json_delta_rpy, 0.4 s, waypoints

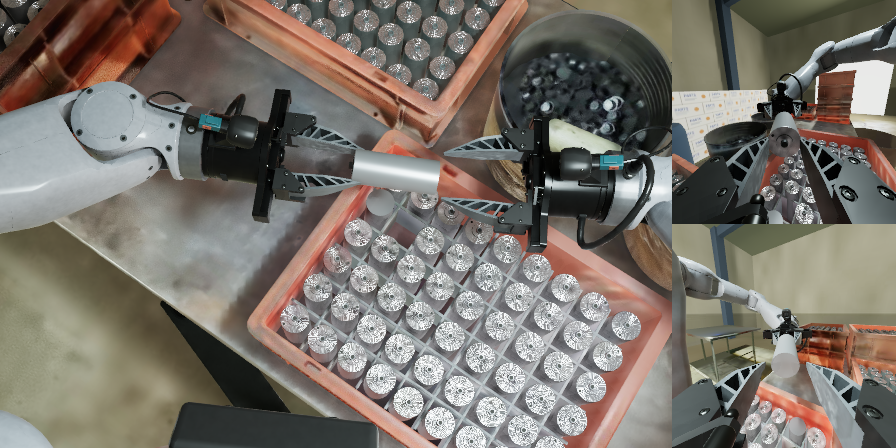R 352 -123 276, 0 100 -4, 100 0 -1, 48. L 354 -20 266, -3 -100 -1, -100 3 -2, 32. Camera 69 -32 999, 29 3 -96, 11 -99 0

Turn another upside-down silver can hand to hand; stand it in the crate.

{"right": {"position": {"x": 9.0, "y": -32.4, "z": 2.8}, "rotation": {"roll": -4.0, "pitch": -2.9, "yaw": 1.7}}, "left": {"position": {"x": 4.9, "y": -32.8, "z": -12.1}, "rotation": {"roll": 19.0, "pitch": -11.1, "yaw": -15.3}, "grip": 0.25}}
